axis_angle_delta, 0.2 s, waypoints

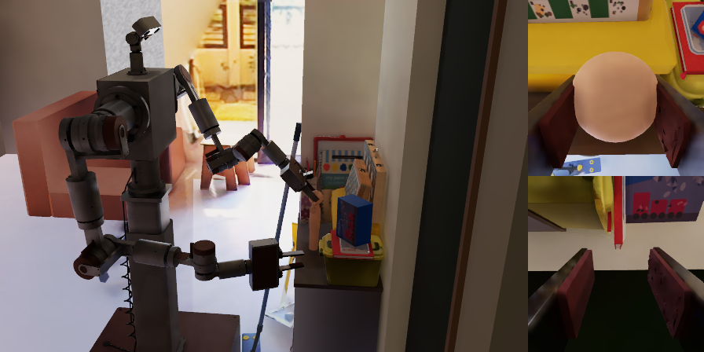R 567 -260 140, 93 37 0, -1 0 100, 34. L 606 44 232, 68 2 -73, 2 -100 -1, 39. Camera 617 -1711 945, -10 93 -34, 99 11 0

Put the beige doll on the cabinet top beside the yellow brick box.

right position: 0.0 0.0 0.0; rotation: 0.33 -0.94 -0.06 0.1; gripper: 3.4
left position: 0.0 0.0 -0.3; rotation: -0.49 -0.79 -0.37 0.3; gripper: 0.0
